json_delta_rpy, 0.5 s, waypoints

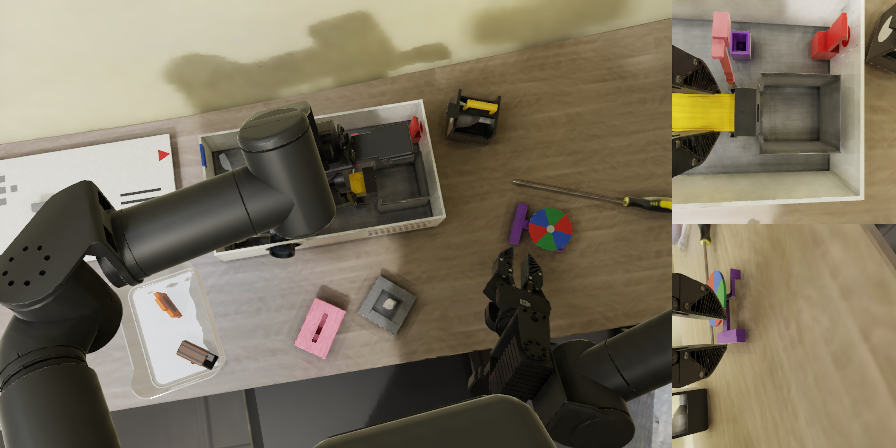R 257 -265 54, 61 -35 -71, 50 87 0, 24. L 414 -16 77, 0 -23 -97, -100 -1 0, 33. Camera 202 34 990, 16 -3 -99, -16 -99 0

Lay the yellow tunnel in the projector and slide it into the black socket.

{"right": {"position": {"x": 0.1, "y": 0.1, "z": 0.2}, "rotation": {"roll": 0.0, "pitch": 0.1, "yaw": -0.1}, "grip": 0.22}, "left": {"position": {"x": -0.8, "y": -1.0, "z": -15.8}, "rotation": {"roll": 0.0, "pitch": -0.1, "yaw": -0.1}, "grip": 0.00}}
